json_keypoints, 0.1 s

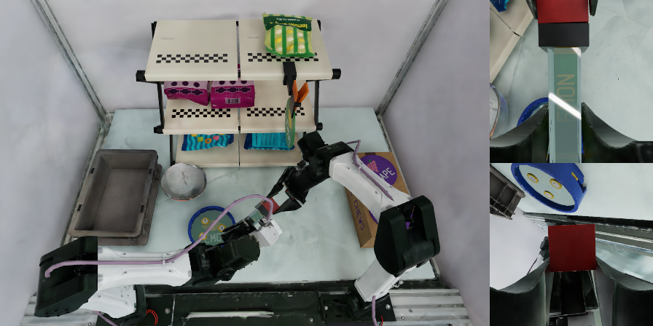R 252 -76 159, -7 63 -78, -60 -65 -47, 40. L 199 3 127, 79 -43 -44, -61 -61 -51, 28. Camera -129 18 925, 56 -2 -83, -2 -100 1
{"right": {"points": [260.4, -151.1, 252.0, 269.5, -56.2, 173.1, 233.7, -95.3, 144.8]}, "left": {"points": [103.6, 54.1, 179.2, 183.9, -11.7, 114.4, 213.2, 17.4, 138.9]}}

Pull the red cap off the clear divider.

{"right": {"points": [262.4, -151.7, 252.3, 261.3, -70.9, 163.1, 249.5, -84.0, 153.6]}, "left": {"points": [104.4, 51.6, 182.5, 193.0, -8.0, 126.9, 205.2, 4.3, 136.8]}}
